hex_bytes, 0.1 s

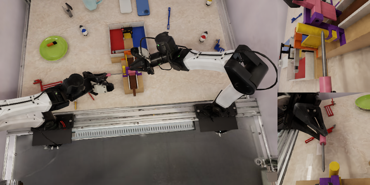R -32 770 341, -92 35 -17, -11 17 98, 10. L -162 806 314, 64 46 62, 7 77 -64, 12. Camera 912, 0 96 28, 100 0 0

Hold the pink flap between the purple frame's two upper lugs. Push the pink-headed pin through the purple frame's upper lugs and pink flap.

800800800800800800FFF7FD8048027FD8037F5FFC
